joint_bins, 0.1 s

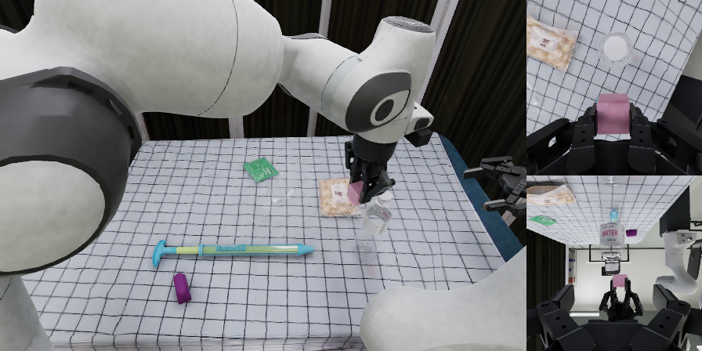R joints -57 31 4 -100 38 66 -13, 389 -489 242, 0 97 -25, -100 0 0, 85. L joints -43 11 -10 -107 2 118 -29, 371 -232 265, 0 0 -100, -94 -35 0, 30. Camera -89 -33 759, 71 0 -70, -1 -100 -1

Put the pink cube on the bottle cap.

128 128 128 128 128 128 128 255 133 135 120 136 132 125 124 1
